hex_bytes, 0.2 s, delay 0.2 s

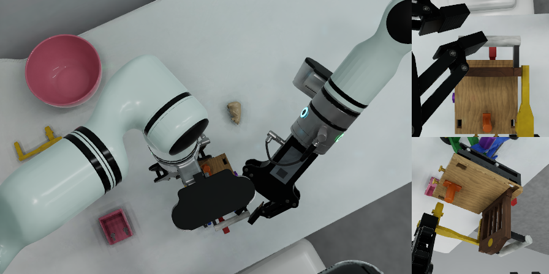R 61 704 61, -52 60 -61, 81 12 -57, 15. L -36 757 131, 1 100 0, -91 1 -41, 15. Camera 949, 0 97 23, 100 0 0

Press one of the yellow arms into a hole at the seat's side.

800800800800800800C167FE7FB830800800800FFF
